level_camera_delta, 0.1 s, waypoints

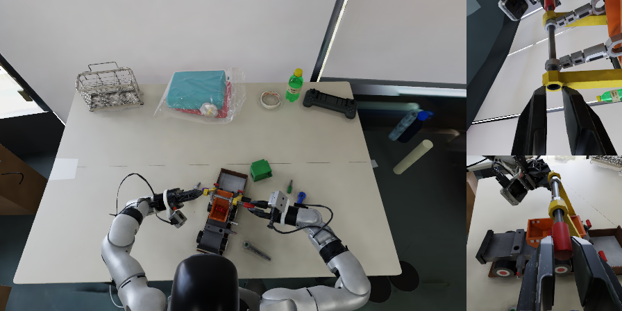R 61 838 286, -92 24 30, 32 6 94, 15. L -96 841 329, 96 -23 15, 14 87 47, 14. Camera 995, 1 88 48, 100 -1 0

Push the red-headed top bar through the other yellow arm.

R494500502500499499485 L502500500500501500499
